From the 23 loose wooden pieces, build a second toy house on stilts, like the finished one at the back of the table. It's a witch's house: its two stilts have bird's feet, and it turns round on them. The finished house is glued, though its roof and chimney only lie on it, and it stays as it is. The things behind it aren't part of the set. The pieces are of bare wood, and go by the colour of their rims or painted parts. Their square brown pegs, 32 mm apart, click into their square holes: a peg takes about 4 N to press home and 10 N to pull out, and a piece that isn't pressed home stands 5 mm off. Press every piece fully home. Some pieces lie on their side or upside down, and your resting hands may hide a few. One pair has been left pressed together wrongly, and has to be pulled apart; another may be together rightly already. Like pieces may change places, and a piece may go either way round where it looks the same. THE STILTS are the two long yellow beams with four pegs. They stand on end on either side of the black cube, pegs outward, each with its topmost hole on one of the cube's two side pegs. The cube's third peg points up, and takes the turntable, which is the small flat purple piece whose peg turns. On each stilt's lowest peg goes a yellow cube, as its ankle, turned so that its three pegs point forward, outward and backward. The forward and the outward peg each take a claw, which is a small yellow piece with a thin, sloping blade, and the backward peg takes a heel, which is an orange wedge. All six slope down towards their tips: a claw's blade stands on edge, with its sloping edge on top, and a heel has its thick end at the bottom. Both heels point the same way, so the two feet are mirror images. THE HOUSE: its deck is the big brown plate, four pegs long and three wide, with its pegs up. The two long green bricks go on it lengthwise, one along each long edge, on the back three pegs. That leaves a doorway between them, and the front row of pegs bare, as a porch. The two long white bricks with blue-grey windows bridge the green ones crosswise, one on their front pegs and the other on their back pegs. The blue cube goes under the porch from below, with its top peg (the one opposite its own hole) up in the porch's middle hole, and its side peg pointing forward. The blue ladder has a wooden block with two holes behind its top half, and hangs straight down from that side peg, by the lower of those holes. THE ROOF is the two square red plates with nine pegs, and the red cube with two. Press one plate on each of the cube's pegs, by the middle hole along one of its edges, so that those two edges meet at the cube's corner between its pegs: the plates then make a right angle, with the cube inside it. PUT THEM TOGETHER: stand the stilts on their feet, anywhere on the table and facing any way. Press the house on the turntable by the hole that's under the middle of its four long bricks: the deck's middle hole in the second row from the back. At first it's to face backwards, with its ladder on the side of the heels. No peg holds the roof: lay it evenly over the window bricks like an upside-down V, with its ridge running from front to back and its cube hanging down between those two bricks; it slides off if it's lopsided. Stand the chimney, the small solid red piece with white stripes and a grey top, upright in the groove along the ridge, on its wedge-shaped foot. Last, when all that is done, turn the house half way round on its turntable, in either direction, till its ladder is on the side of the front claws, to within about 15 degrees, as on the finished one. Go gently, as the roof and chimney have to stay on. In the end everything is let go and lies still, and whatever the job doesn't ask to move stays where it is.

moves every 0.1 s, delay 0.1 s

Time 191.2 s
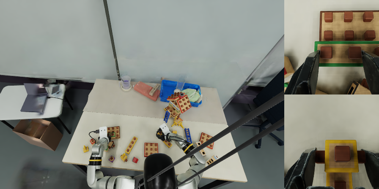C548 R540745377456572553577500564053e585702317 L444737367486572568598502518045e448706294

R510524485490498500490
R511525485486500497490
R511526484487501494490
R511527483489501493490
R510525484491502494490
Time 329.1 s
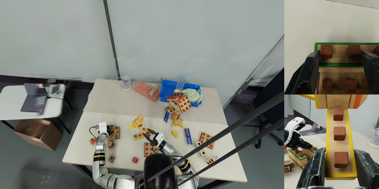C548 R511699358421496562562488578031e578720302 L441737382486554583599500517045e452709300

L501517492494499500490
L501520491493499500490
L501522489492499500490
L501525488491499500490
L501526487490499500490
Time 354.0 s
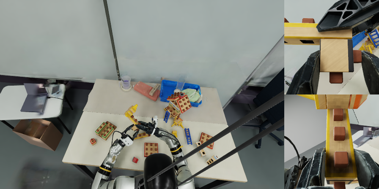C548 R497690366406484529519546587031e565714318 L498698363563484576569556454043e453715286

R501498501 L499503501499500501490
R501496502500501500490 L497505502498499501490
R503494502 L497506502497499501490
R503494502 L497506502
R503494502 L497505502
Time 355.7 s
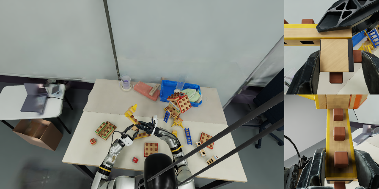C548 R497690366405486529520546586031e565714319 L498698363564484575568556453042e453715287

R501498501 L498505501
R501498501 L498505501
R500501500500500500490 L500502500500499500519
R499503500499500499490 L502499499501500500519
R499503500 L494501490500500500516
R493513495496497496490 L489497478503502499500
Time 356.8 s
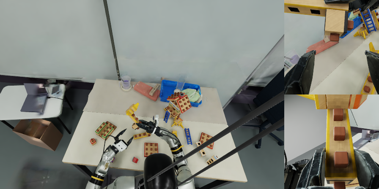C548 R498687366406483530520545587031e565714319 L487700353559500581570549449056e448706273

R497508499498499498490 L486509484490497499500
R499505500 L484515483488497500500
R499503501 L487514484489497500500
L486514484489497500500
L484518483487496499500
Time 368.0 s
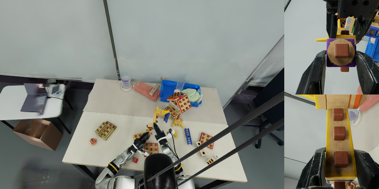C548 R527702374462498592530594515031e566727296 L518706357571467563534594511031e457717293

L504506499507503501490
L504501501505503500490
L504497504503502500490
L504495506
L505494506
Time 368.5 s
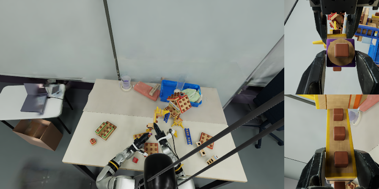C548 R527702374462498592530594515031e566727296 L519709359573465559531594516031e457717295

L504495504
L503495501
L503495500
L503494500
L503495500
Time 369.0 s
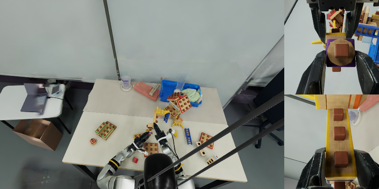C548 R527702374462498592530594515031e566727296 L519709360573466559530594517031e458717297

L503494499
L502496499
L501497499
L501497499
L501498499
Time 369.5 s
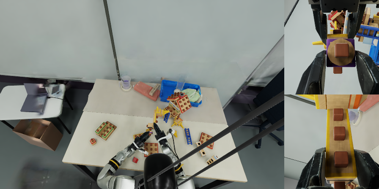C548 R527702374462498592530594515031e566727296 L520708360573465558531593517031e458717297

hold
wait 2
L501500503499498500490
L502501505499496501490
L501501505499497501490
L500502503
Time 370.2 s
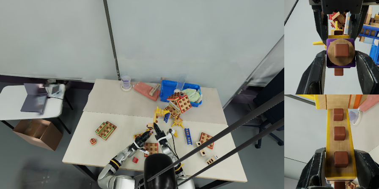C548 R527702374462498592530594515031e566727296 L520708361572465560532593517031e459717297

L500502501
L499502501
L499502501
L499502500
L499502501
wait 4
R500501500
L499499500
hold
L499499501
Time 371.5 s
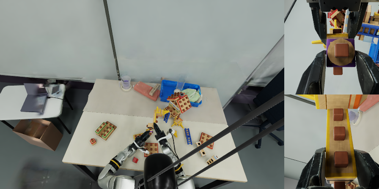C548 R527702374462498592530594515031e566727296 L520708361572466560531594516031e459717297

L499498501
L499498502
L499499503
L500499503
L500499504
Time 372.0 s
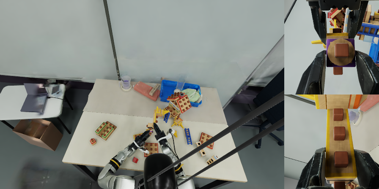C548 R527702374462497592530594515031e566727296 L520708362572466560530594517031e459717298

L500499504
L500499505
L500498505
R499501499 L499498506
R497502498499498499490 L498498506500499499490
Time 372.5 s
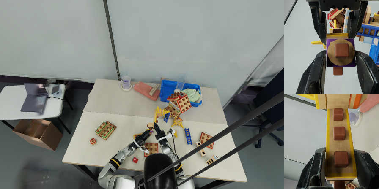C548 R528702374463497593530594515031e566727296 L521708362574466559530594517031e459717299

R496502497 L497497507
R495502497 L496497508
R496501498 L495497508
R496501497 L495496509501497499490
R496501497 L495496510501497499490
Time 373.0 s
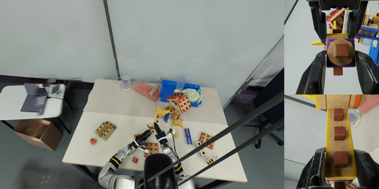C548 R528702374463498593530594514031e566727296 L521708362575466557530594516031e459717300

R496501497 L496496511501496499490
R494502497499497499490 L494496512501496499490
R493502496499497499490 L493495512501496499490
R492503495499496499490 L492495513501496499490
R491503495499496499490 L491494514501495499490
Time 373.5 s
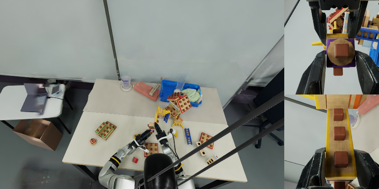C548 R529702374464498593530594514031e566727296 L522708363576466555531594516031e460716301

R500500500500500500490 L500500500500500500490
hold
hold
L499499502
L499499502
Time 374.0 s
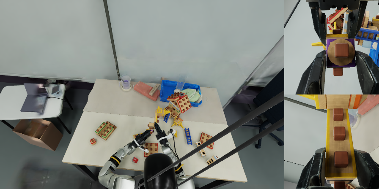C548 R529702374464498593530594514031e566727296 L522708363577466555530594516031e459716301

L499499502
R500500500 L499499499
L499500496499498498490
R501499501500501500490 L499501493499497498490
R502499501 L500501493499498498490
R504499502 L502499494
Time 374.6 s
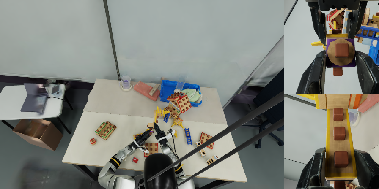C548 R528703374463498593531594514031e565727296 L521708362574466558531594516031e459717299

R505498502 L503499496
R505498502 L502500497
R505498502 L502501497
R505498502 L502501498
R504498502 L501501500
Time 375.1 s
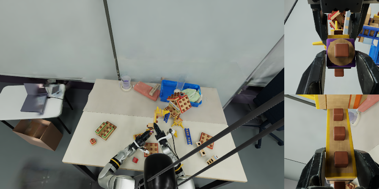C548 R528703374463499593531594514031e565727296 L521708362573465559532593516031e459717299

R503498501 L501501503
R502499501 L501500504
L501499503
hold
hold
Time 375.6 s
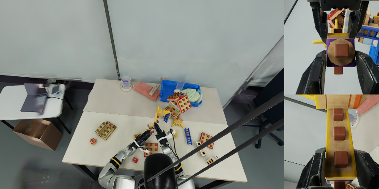C548 R529703374464499593530594513031e565727296 L521708362574465558532594516031e460717299

hold
L500499501
L499499501499500500490
hold
L499498502
L499498502
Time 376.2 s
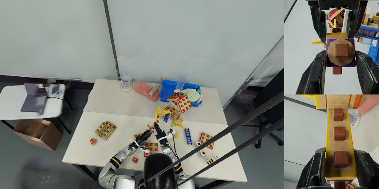C548 R529702374464498593530594513031e565727296 L521708363574466558531594515031e460717300

L499498502
L499498503
L499498504
L499498504
L499498505
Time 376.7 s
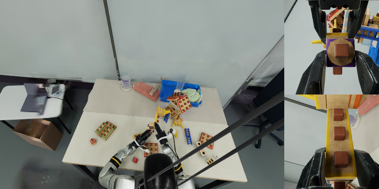C548 R529702374465498594530594514031e565727296 L522708363575466558531594515031e460717300

R498501499 L499498506
R498501499 L498498506
R498501499 L500500500500500500490
R498501499
R498501499
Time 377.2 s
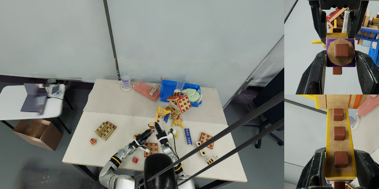C548 R530702375465498594530595513031e565727296 L522708363575466557531594514031e460717301

hold
L499501498
L499502495
L499502493500498500490
L500502493
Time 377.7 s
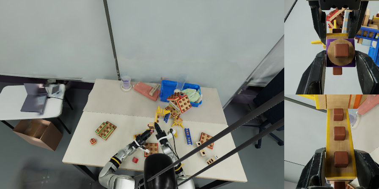C548 R529702374464498593531594514031e565727296 L522708363574466558531594515031e460717300

R503499501 L500501495
R503498501 L501501497
R503499501 L500501498
R502499501
L500500499
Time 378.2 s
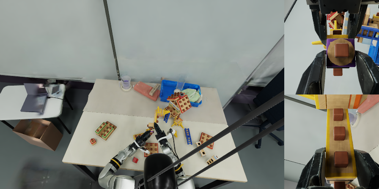C548 R528703374464498593530594513031e565727296 L521708362573466559531594515031e459717299

L500499501
L501499502
L501499504
L500500504
L500500502
hold
